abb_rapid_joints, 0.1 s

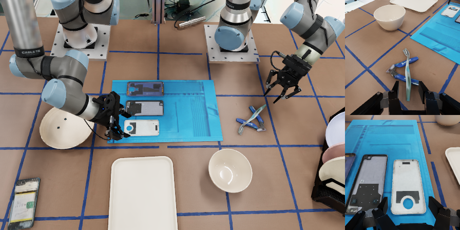R joints 85 -67 126 -146 -52 -97, 474 -115 21, 0 63 -78, 100 1 0, 80. L joints -29 -82 -146 -57 51 115, 386 444 94, 44 -46 -77, -76 -65 -4, 41. Camera 853 -12 814, -48 7 -88, 4 100 7
T_ROB_R: MoveAbsJ [85.2,-67.1,126.3,-145.6,-51.6,-97.4], vmax, fine, tool0;
T_ROB_R: g_MoveTo 79.6;
T_ROB_L: MoveAbsJ [-29.5,-81.6,-145.5,-57.1,51.3,115.5], vmax, fine, tool0;
T_ROB_L: g_MoveTo 41.0;

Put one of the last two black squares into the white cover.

T_ROB_R: MoveAbsJ [83.9,-72.9,123.5,-134.1,-54.2,-107.3], vmax, fine, tool0;
T_ROB_L: MoveAbsJ [-26.9,-71.5,-139.2,-75.5,52.0,118.6], vmax, fine, tool0;
T_ROB_L: g_MoveTo 82.1;
